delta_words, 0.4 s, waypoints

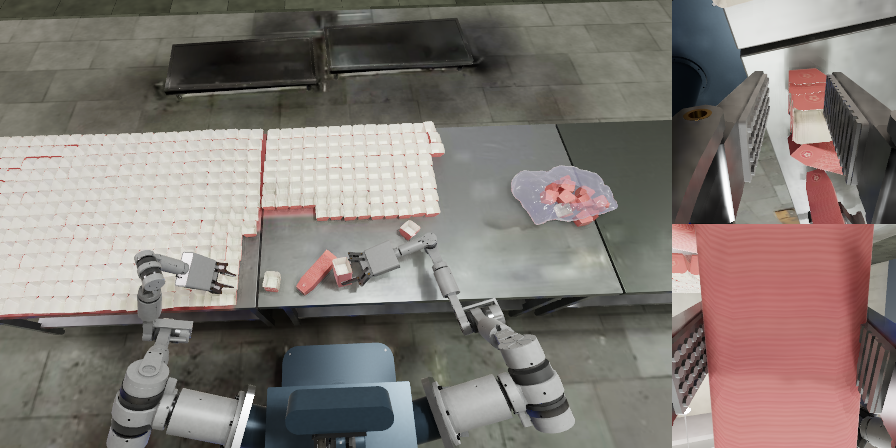R 12 1149 355, -92 25 -30, 31 -1 -95, 54. L -357 1087 317, 36 93 10, 12 -15 98, 29. Camera 1256, -1 90 43, 100 1 0

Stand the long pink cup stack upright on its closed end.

R right 1 down 2 near 2 tipnear 1 tipleft 1 close 2 L right 0 open 1
